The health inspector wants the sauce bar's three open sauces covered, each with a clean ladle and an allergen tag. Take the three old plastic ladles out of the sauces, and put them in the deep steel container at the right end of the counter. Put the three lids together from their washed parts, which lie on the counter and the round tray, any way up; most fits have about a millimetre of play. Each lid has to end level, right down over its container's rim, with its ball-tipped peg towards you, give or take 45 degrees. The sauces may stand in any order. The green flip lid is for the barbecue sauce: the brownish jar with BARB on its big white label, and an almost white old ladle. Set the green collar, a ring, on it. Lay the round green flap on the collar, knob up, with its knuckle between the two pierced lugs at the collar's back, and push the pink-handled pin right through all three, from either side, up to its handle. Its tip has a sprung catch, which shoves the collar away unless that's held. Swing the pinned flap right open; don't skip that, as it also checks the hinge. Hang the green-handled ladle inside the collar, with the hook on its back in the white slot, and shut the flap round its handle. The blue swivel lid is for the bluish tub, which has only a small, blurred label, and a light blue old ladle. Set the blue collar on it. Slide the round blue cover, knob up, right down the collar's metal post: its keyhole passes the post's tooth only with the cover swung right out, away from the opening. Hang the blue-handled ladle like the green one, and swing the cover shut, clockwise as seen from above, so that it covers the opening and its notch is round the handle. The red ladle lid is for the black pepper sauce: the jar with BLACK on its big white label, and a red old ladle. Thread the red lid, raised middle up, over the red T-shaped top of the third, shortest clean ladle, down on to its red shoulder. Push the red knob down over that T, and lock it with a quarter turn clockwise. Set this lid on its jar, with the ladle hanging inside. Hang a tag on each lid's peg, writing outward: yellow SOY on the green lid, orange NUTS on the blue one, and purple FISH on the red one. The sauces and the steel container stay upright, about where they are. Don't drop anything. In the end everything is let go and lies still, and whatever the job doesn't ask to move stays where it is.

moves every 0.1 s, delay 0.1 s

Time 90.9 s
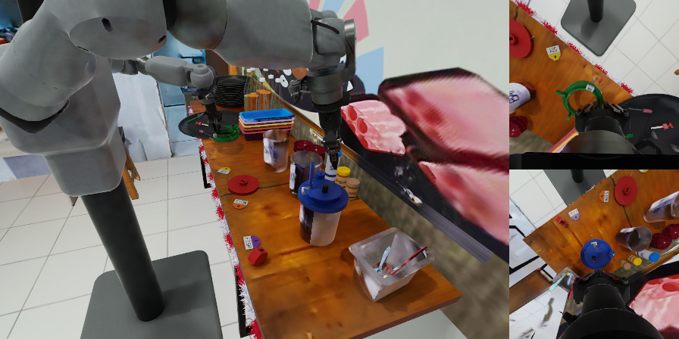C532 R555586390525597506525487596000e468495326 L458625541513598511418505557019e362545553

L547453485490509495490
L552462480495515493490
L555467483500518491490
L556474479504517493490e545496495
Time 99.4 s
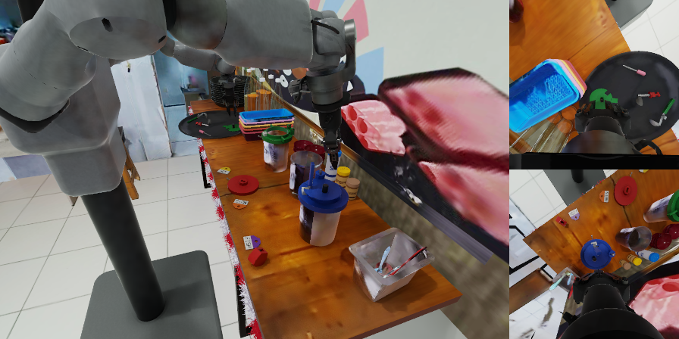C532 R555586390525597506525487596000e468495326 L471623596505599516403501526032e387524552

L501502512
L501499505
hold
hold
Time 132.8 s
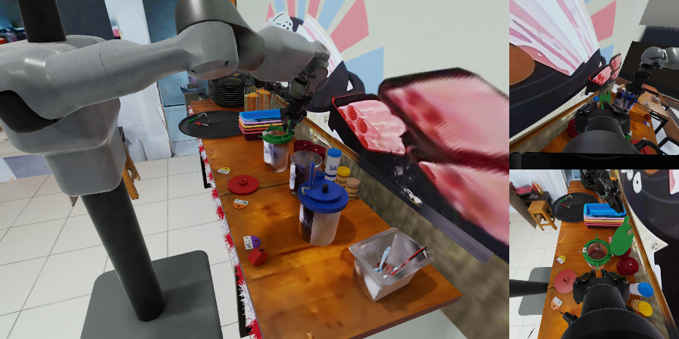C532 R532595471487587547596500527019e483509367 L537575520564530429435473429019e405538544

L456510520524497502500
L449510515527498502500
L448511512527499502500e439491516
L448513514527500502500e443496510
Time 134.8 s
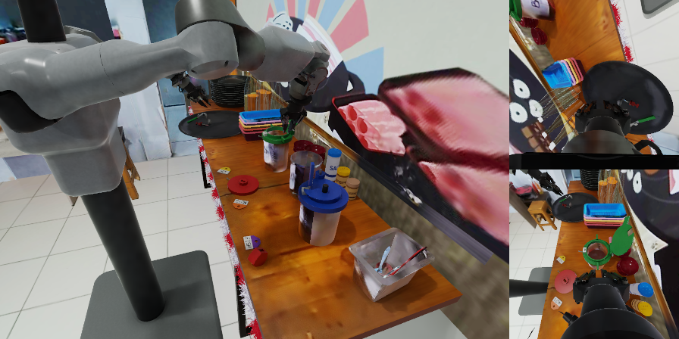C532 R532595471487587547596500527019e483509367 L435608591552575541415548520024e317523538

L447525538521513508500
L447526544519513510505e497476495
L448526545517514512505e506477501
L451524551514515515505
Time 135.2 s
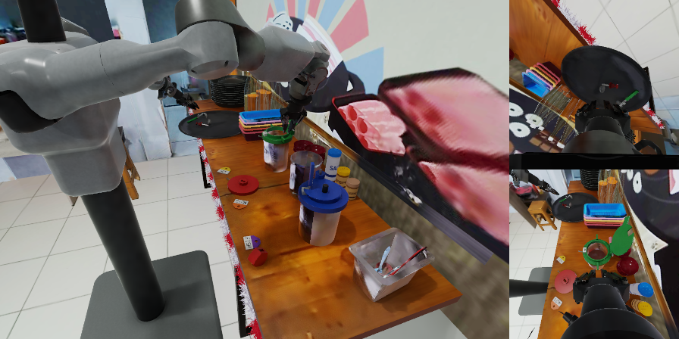C532 R532595471487587547596500527019e483509367 L416617607554567550419528551028e313517535

L455524552511515517500
L464519548508512515500
L469518541505510514500e520499513
L479512531503508511500e517499511
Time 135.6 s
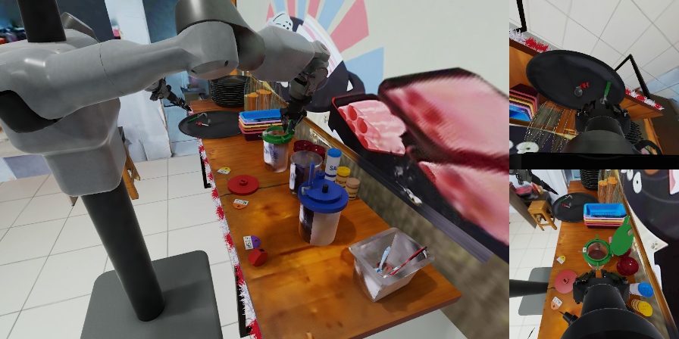C532 R532595471487587547596500527019e483509367 L402626624550573547428505569030e318514538

L485507524502505508500
L492503513502502504500
L496501505
hold
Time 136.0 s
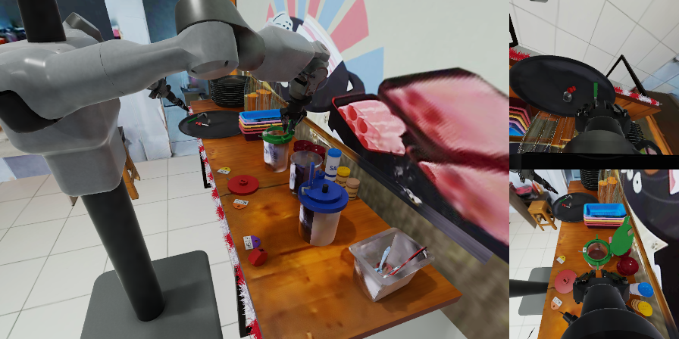C532 R532595471487587547596500527019e483509367 L399627630547575546430499572030e321514540

hold
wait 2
L501504496507501501500
L503506492515502502500
L505513481520502504500
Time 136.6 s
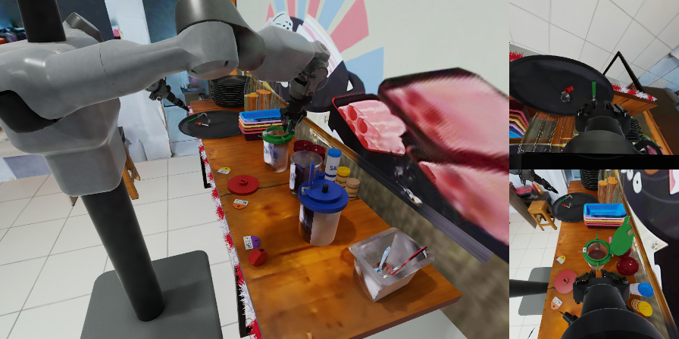C532 R532595471487587547596500527019e483509367 L398627630546569555431488572030e323515541

L506515478524503504500
L508516475522504504500
L504516479520502504500
L504511485516501502500
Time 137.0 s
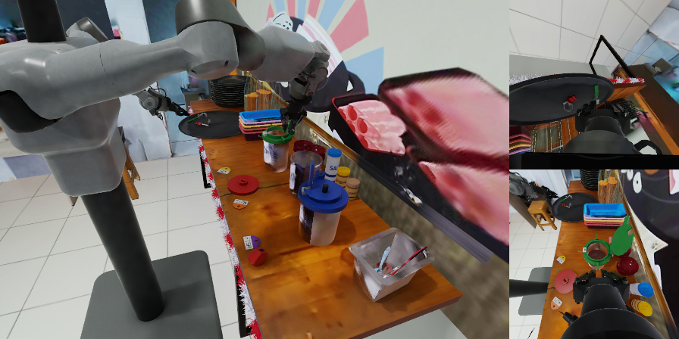C532 R532595471487587547596500527019e483509367 L401630625545551574434463565030e327518544

L503511487510502502500
L499505496505501502500
L498503499
L499500502
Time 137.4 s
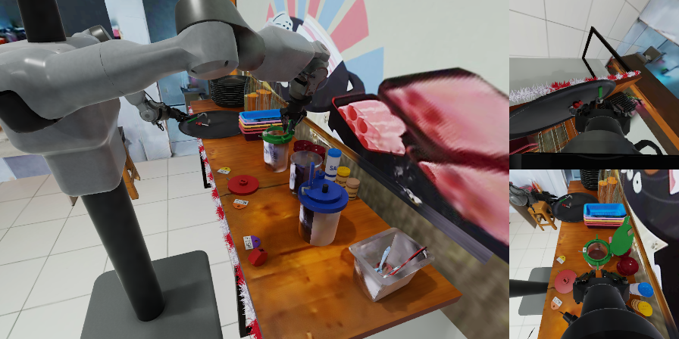C532 R532595471487587547596500527019e483509367 L402633621545542579436453561030e332522547

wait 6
L499488502493499499500
L499476503486498499500
L499467508483497497500
L503473504480498497500
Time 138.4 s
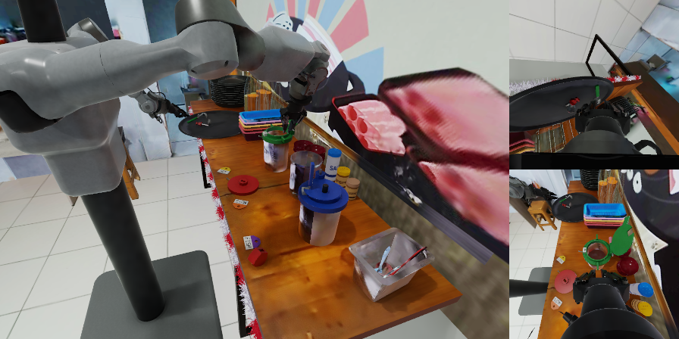C532 R532595471487587547596500527019e483509367 L400628622543556571435465567030e325516543

L501487506480498497500
L501500508481498497500
L498506508486498499500e505498503
L499504509491498499500e507499504
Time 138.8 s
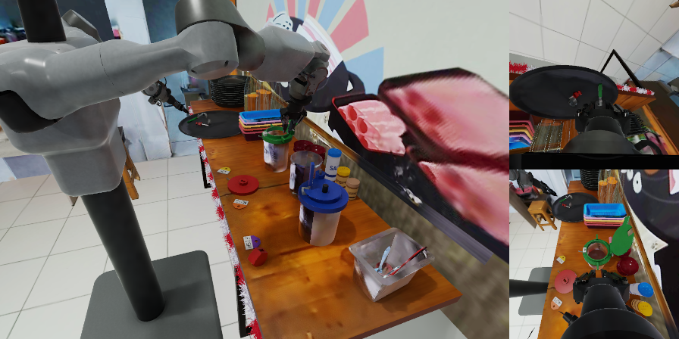C532 R532595471487587547596500527019e483509367 L400627623543572554432486572030e320512539

L500504503495499500500
L499500503
hold
hold
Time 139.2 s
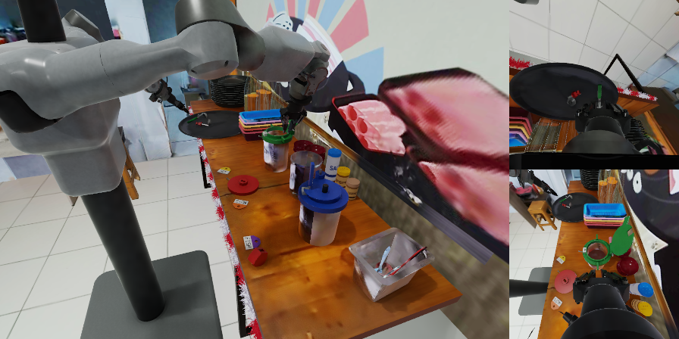C532 R532595471487587547596500527019e483509367 L400628624543574551432489572030e323513541

L505508507500501499500
L510516513
L511523517499501499500
L511524519
L507520517
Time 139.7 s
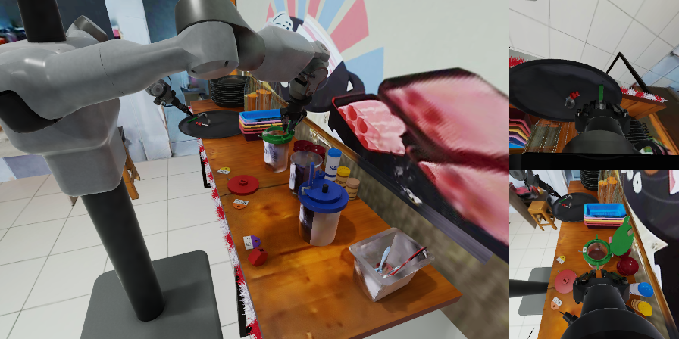C532 R532595471487587547596500527019e483509367 L405636630545574550433491574030e328518544

L505515512
L504511510
L504510508
L502506504500500500470
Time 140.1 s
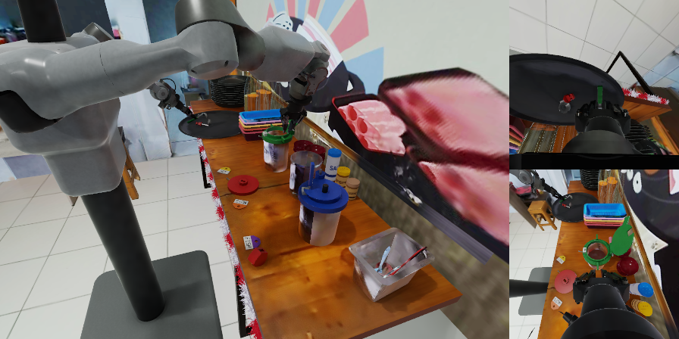C532 R532595471487587547596500527019e483509367 L408641634545574550433491574030e333523547

L499502502500500500470
L498501501500500500481
L499501500500500500487
L500501499500500500487
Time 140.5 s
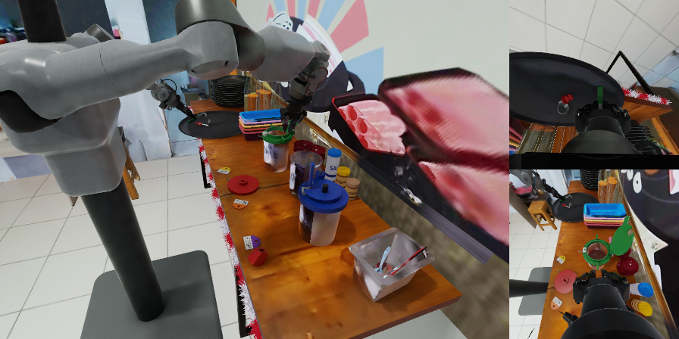C532 R532595471487587547596500527019e483509367 L408641634545574550433491574014e333524548

L500501499500500500487
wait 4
L500489499
L500477499
L504461499499500498490
L507455497498500496490
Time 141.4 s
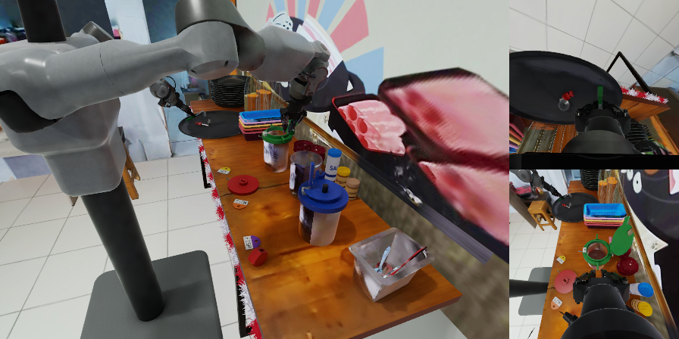C532 R532595471487587547596500527019e483509367 L407636634545575549433492573014e330521546

L516450486492500490490
L523449475487499484490
L528447471484498481490e483479486
L529449467483499480490e487480487
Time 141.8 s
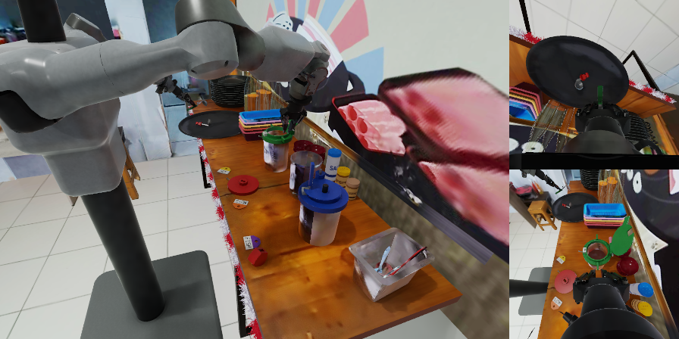C532 R532595471487587547596500527019e483509367 L415615625559572537432519571014e321514540

L529452466483499480490
L528455465482497481490
L531459463481496481490
L533463461480496482490
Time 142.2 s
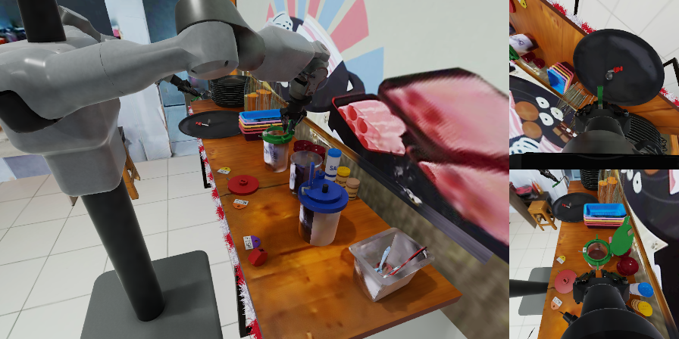C532 R532595471487587547596500527019e483509367 L425599612574563524438551560014e316509536

L532471460480495483490e496495495
L532474460480494484490e498494496
L532481457479494486490
L533483456478494486490
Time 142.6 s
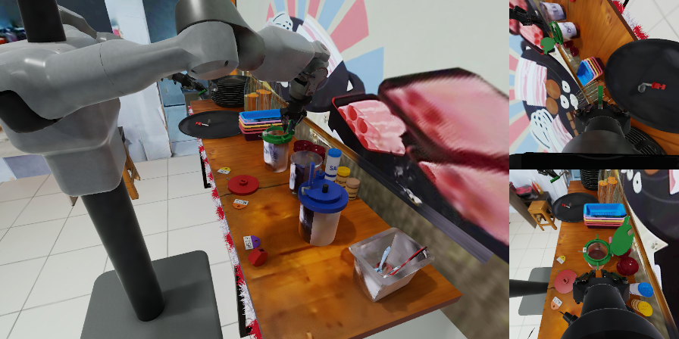C532 R532595471487587547596500527019e483509367 L438587596586548515450580534014e314508534

L534487455478493487490
L534491455478493488490
L535493452477493488490e508502507
L534494454477493489490e511503509
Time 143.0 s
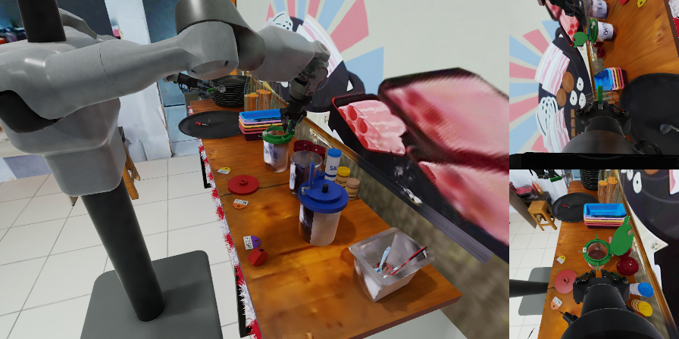C532 R532595471487587547596500527019e483509367 L454582577594533512467594494014e315511535

L534494452477494489490
L534492453477493488490
L534493453477492488490
L534492453477493488490
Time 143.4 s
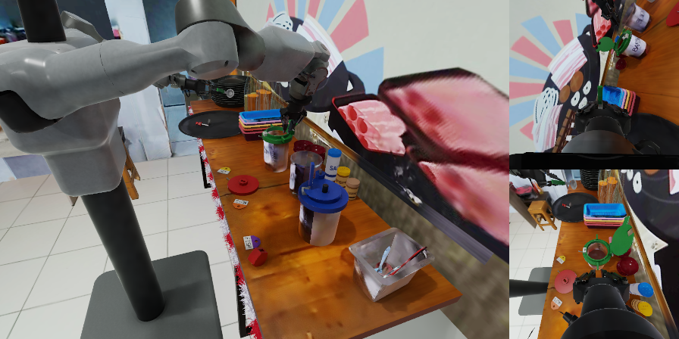C532 R532595471487587547596500527019e483509367 L466580562596523514484592463014e320515539

L534492453477493488490
L534492454477493488490
L534493452477493489490
L534493452477493489490
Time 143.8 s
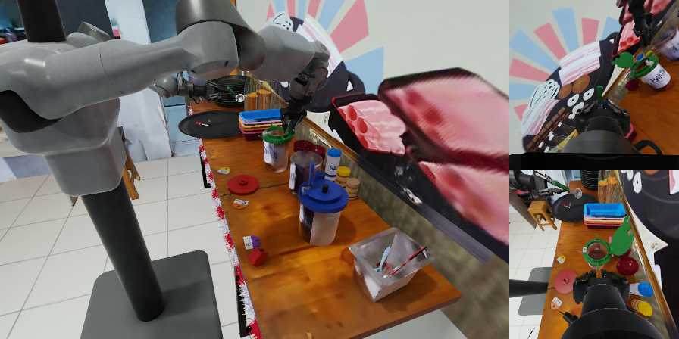C532 R532595471487587547596500527019e483509367 L481577542597511522508572431014e335527547

L536493450476493490490
L537495449476493492490
L539493447476494494490
L541494446475495496490e564552496
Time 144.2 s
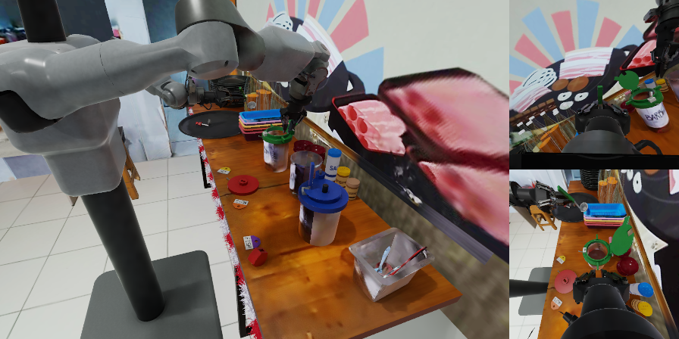C532 R532595471487587547596500527019e483509367 L496577522595510530523541412014e358542552

L541495448476496501490e561552489
L540500451476497506490
L537498458480499506490
L534498464483499506490
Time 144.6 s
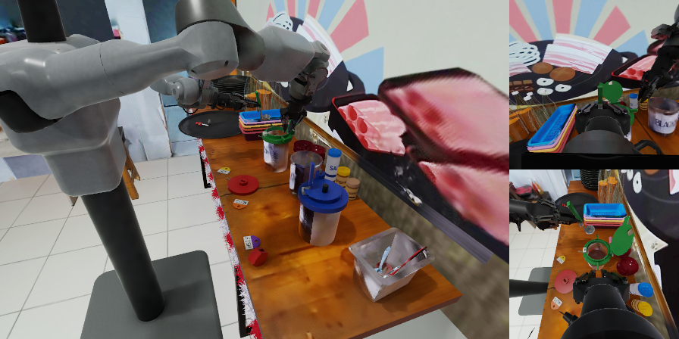C532 R532595471487587547596500527019e483509367 L512578500592527527525511404014e381558548

L524505476488499505490e532521483
L517511483492499503490e519519486
L506525494495499502490
L500529499
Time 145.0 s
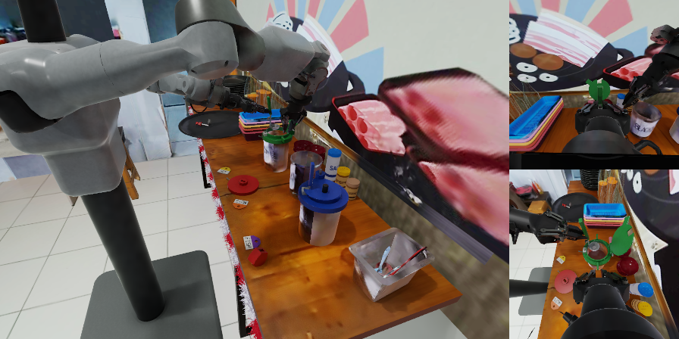C532 R532595471487587547596500527019e483509367 L519583491591535523525498403014e392565542

L497528502
L497521501
L499509502e497508497
L500503502e498506497
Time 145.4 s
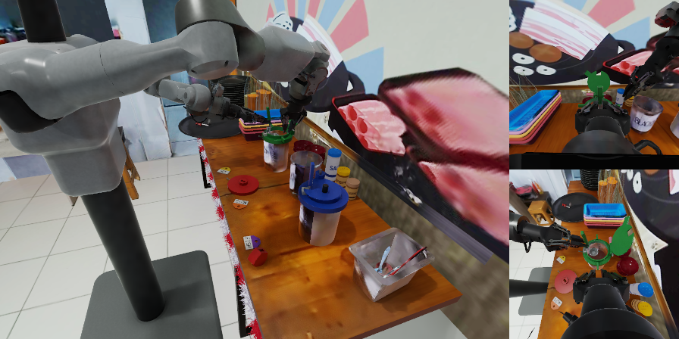C532 R532595471487587547596500527019e483509367 L517592491590536523525499403014e390567541

L502498502
L502498503
L501498503
L501498503
L501498503
L501498503
L501498503
L501498502
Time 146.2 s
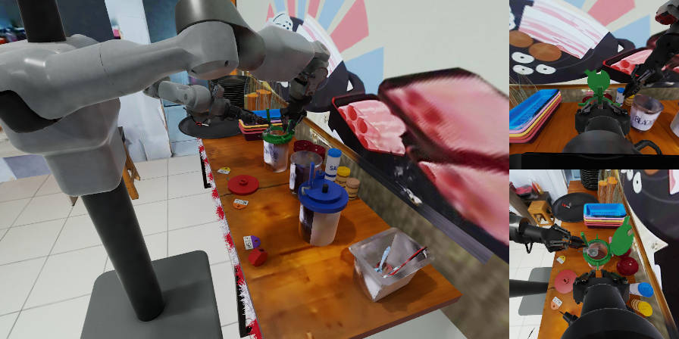C532 R532595471487587547596500527019e483509367 L518592491590536523525499403014e390569541

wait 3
L498500500
L496500500
L494500499
L495500499
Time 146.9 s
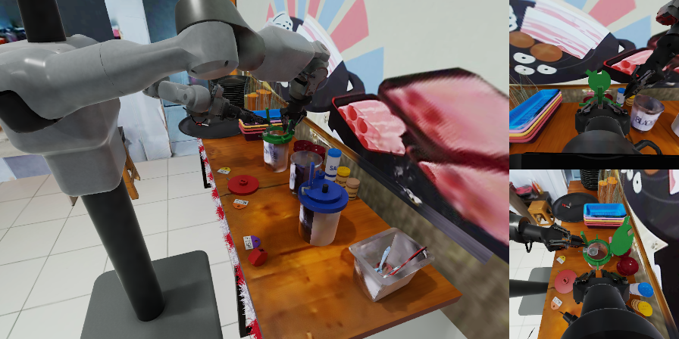C532 R532595471487587547596500527019e483509367 L517592491590536523525499403014e389569541

L497503499
L498505499
L499507499
L499507499
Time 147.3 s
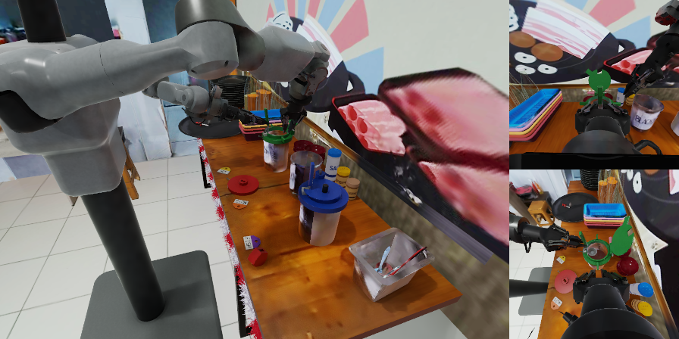C532 R532595471487587547596500527019e483509367 L516593491591535523525499403014e388569541

L499507499
L499507499
L500506499
L500506499
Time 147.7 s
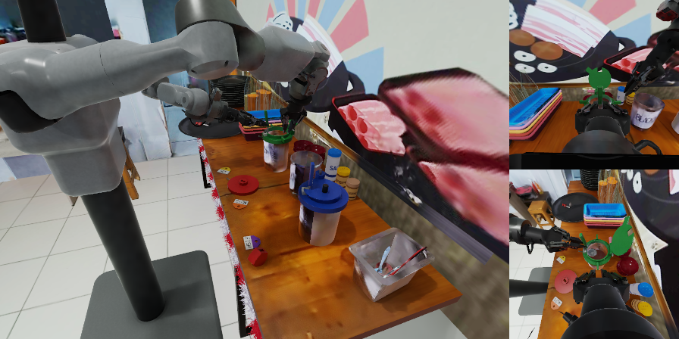C532 R532595471487587547596500527019e483509367 L516595491591535523525499403014e388569541

L500506499
L500506499
L500506499
L499506499
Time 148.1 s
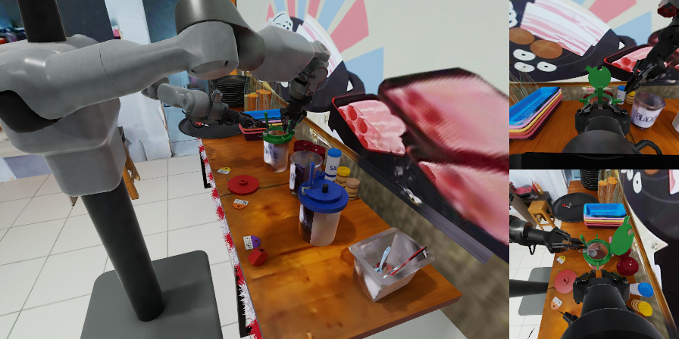C532 R532595471487587547596500527019e483509367 L516596491591535523525499403014e388570541

L500500500
L500500500500500500490
hold
hold
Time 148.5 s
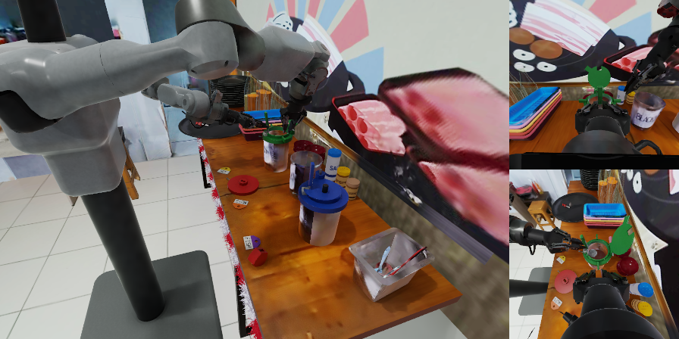C532 R532595471487587547596500527019e483509367 L516596491591535523525498403014e388570541

hold
hold
L500501500500500500514
L500501500500500500514
L500501500500500500512
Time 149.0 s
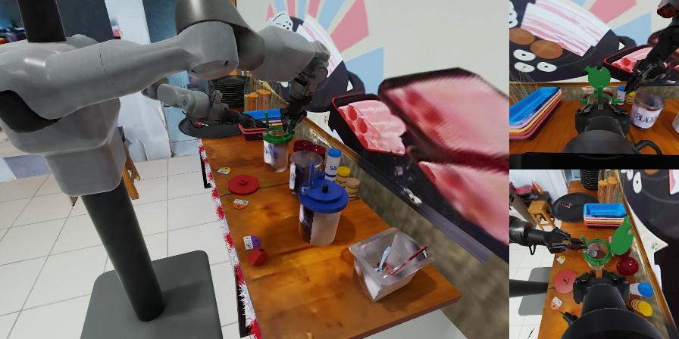C532 R532595471487587547596500527019e483509367 L516596492591535524526499403023e388570541

hold
hold
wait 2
L489497497
L479492494
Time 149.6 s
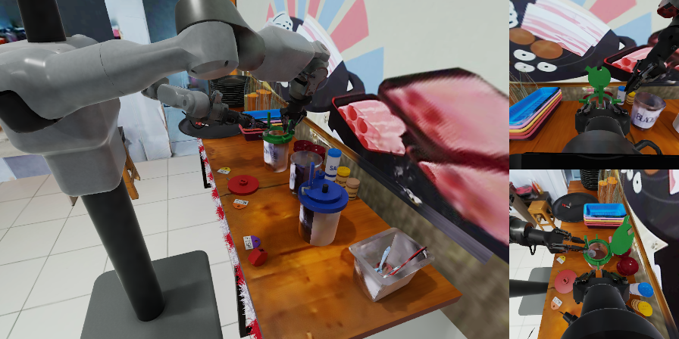C532 R532595471487587547596500527019e483509367 L516596492591535524526499403027e387569541

L474488492500503500500
L474487493499505500500
L483486502499510500500
L493484507498515499500e458471518
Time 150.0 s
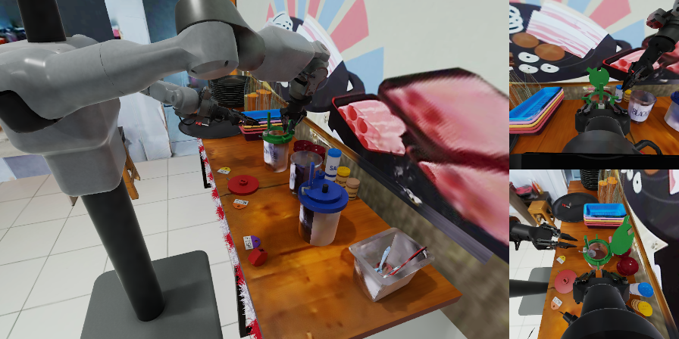C532 R532595471487587547596500527019e483509367 L506592489592535515517498401027e377563546

L503481521498519498500e452463517
L507483524498524498500
L516483536499523498495
L523482538499523498495
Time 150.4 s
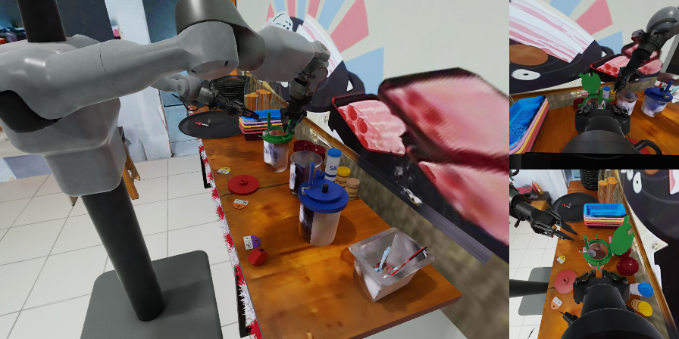C532 R532595471487587547596500527019e483509367 L508585495592533480481494402026e365551551

L532482542499523498494
L539483545498522498500
L546483545498520498500
L549484546498519498500e573516486
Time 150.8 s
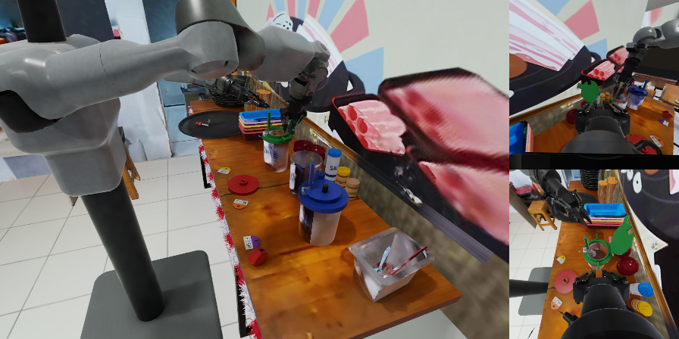C532 R532595471487587547596500527019e483509367 L521579506579530446446492416021e375550550

L544487541498516499500e575510481
L539488538498512499500
L528490529499508499500
L521494523499504500500
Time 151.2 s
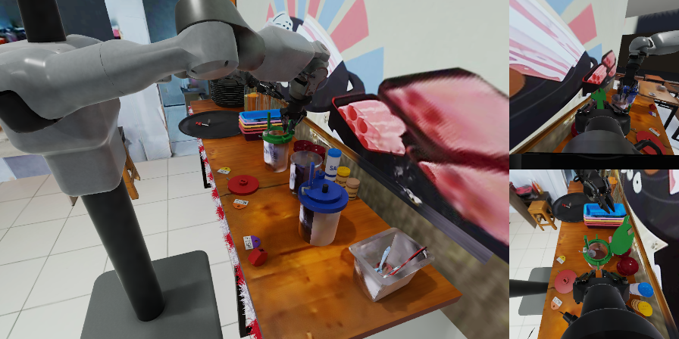C532 R532595471487587547596500527019e483509367 L533574516565527429428492431021e399552544

L510498515
L505499507
L501500502
hold
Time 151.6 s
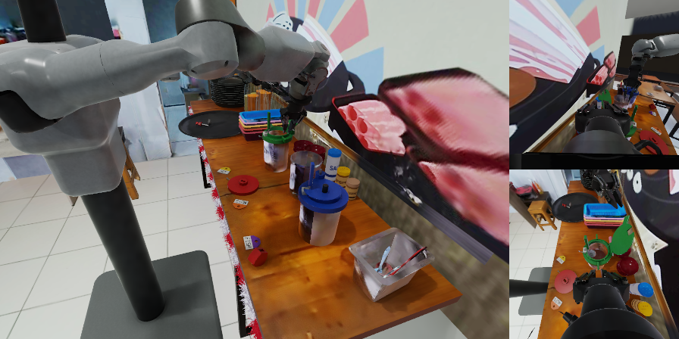C532 R532595471487587547596500527019e483509367 L537574521564527428427491432021e409550540

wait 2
L507502492
L514506484501499500500
L516508480
L513508481
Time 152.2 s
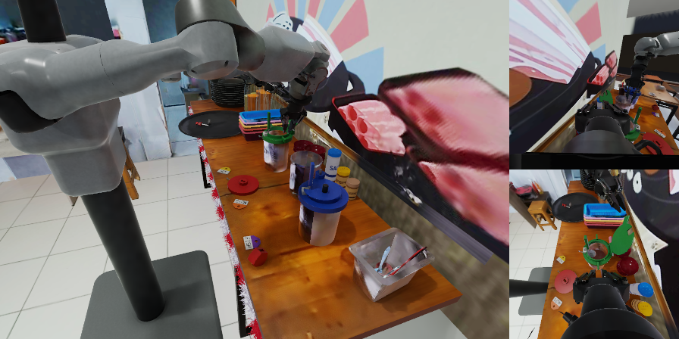C532 R532595471487587547596500527019e483509367 L542575516565527429428492431021e411551539

L509506486501500500500
L506505491502501499500
L496500494504505493500
L489497495506508489500
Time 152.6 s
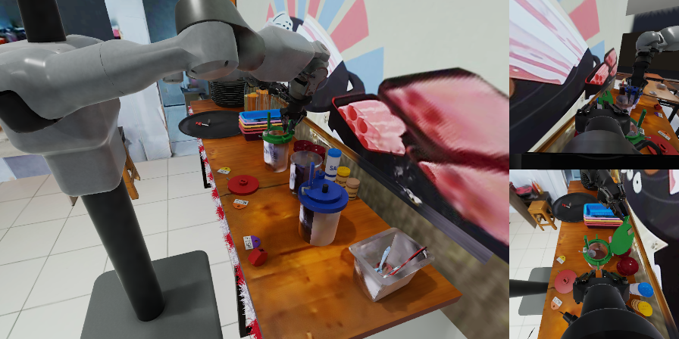C532 R532595471487587547596500527019e483509367 L544577511563527427425498434021e413552538

L484498498508508488500
L484497496509509487500
L483498494510509487500
L483499494510508487500
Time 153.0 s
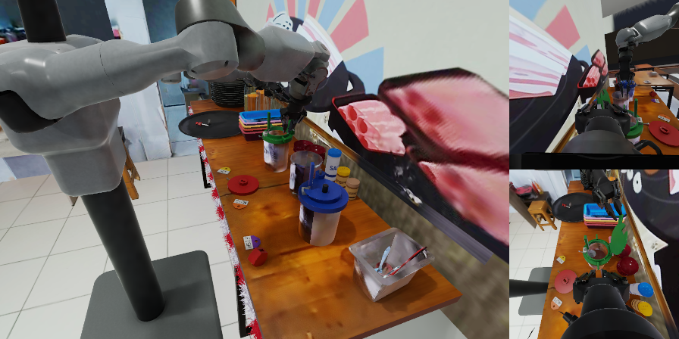C532 R532595471487587547596500527019e483509367 L538576510559526424419518444021e410552539

L482501494511508487500
L482502494512507487500
L482503494512506488500
L482505493513506488500
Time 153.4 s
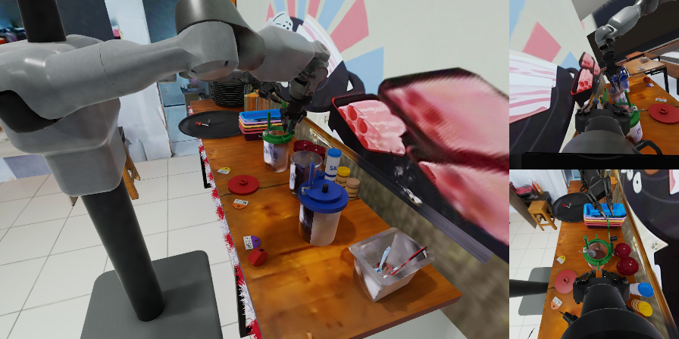C532 R532595471487587547596500527019e483509367 L530577509556529422421545459021e402552543

L482507492514505488500
L482508492514504489500
L482510491514503489500e474505508
L483510490514503489500e473506507
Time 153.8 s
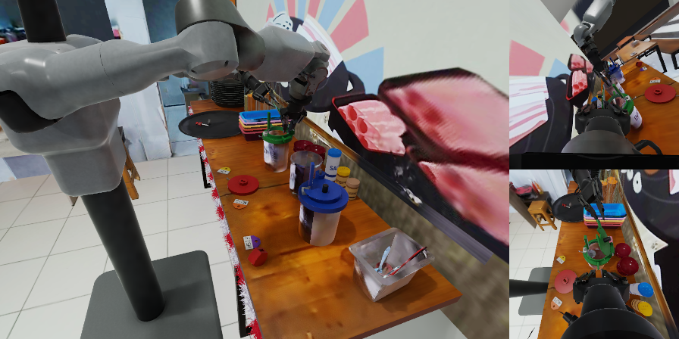C532 R532595471487587547596500527019e483509367 L524581507558536427428565475021e392552547

L484510490514501489500
L485510492514500488500
L484513491514499489500
L486515491514497489500
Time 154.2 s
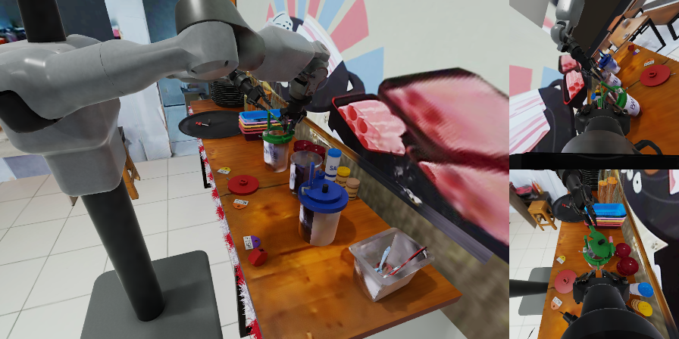C532 R532595471487587547596500527019e483509367 L519586506564540435439578488021e382552550

L487517490514496489500
L487519489513496490500
L489519490511495490500
L492516492509495491500
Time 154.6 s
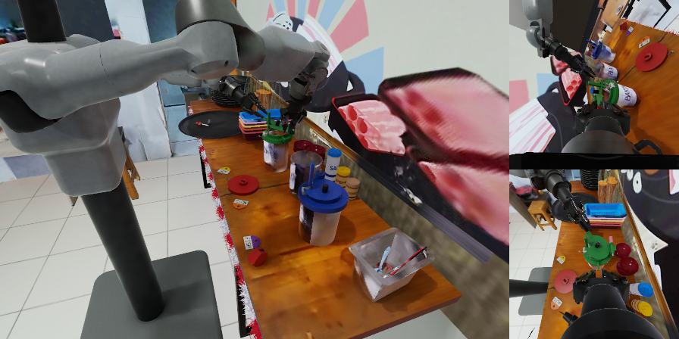C532 R532595471487587547596500527019e483509367 L515594505577541451455589502021e370552551

L494512493506497495500
L496508494504497496500e492506498
L498507497504496495500e493507498
L498507497503496496500
